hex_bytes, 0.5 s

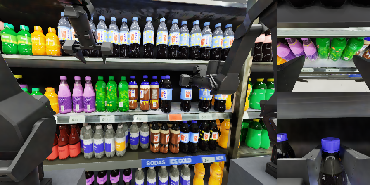R 310 -20 611, -17 -17 97, 99 0 17, 25. L -212 -93 470, -7 64 77, 100 0 9, 86. Camera 194, 0 11 99, 100 -1 0

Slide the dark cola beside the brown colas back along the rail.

8337D57527AC8097F1757800800800800800800000
